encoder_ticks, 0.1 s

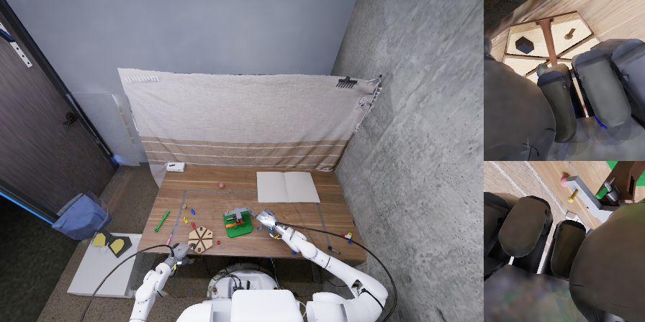R joints -45 -69 -37 -135 -46 -9 7, 484 -35 206, 34 40 -85, -78 -39 -49, 93, tips -25 -114 238, -29 -220 238, 4 -138 136, 28 -137 128, 36 -151 114. L joints 112 39 -33 -118 40 -20 -16, 330 345 76, 5 -18 -98, 100 7 4, 55, tips -61 136 223, -58 200 224, -24 140 124, -1 144 121, 16 150 113. Camera -42 73 1317, 67 -2 -74, -2 -100 1
1539,1267,1633,509,1521,1943,2131,93,-25,-114,238,-29,-220,238,4,-138,136,28,-137,128,36,-151,114,3324,2494,1676,703,2500,1819,1871,55,-61,136,223,-58,200,224,-24,140,124,-1,144,121,16,150,113

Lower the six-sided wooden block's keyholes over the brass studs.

1539,1267,1633,509,1521,1943,2131,94,-25,-115,238,-28,-220,239,4,-138,136,28,-137,128,36,-151,114,3303,2504,1697,705,2502,1837,1862,38,-59,141,223,-57,196,224,-24,140,124,-1,144,121,16,150,113
